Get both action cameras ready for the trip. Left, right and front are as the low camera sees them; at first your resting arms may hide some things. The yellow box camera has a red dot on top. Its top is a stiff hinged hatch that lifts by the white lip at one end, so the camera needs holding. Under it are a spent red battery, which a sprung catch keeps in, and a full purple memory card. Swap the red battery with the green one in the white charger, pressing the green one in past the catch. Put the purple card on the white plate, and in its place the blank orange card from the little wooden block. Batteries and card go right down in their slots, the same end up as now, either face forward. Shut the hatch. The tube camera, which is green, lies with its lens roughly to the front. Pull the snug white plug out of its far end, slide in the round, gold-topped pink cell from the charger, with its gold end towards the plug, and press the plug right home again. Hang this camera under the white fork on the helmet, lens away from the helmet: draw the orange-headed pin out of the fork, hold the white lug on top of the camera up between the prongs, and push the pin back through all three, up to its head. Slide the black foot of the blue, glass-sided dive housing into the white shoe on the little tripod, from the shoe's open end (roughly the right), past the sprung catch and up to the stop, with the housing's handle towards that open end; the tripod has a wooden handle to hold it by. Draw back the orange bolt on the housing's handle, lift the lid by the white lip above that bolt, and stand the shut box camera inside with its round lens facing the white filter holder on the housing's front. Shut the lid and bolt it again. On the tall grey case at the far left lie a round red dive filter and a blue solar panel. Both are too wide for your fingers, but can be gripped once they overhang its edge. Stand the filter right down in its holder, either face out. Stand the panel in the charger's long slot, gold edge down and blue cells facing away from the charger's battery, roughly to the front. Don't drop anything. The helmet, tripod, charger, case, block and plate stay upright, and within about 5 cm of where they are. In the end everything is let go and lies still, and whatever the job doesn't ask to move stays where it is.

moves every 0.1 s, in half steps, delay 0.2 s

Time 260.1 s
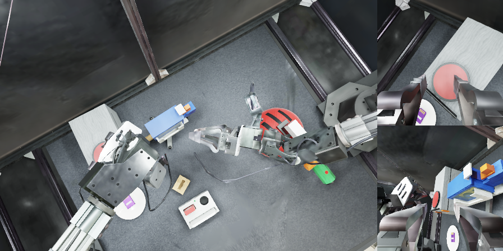C580 R505638274405521525472407475039 L449644260439580499534527590036

R489500479485522521500 L481506489512458477500
R485504479485522521500 L481506489512458477500
R481504477485522521500 L483506490513456475500
R470510472486520519500 L483506490513456475500
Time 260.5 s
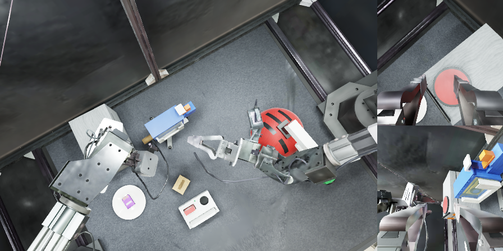C580 R504638271407514535482402490039 L446644258450586494517517597036

R460514469489518519500 L485508491513456475500
R447522475494512510500 L485508491513458475500
R440524480499506506500 L485508491513458475500
R437524485 L485510491513456475500
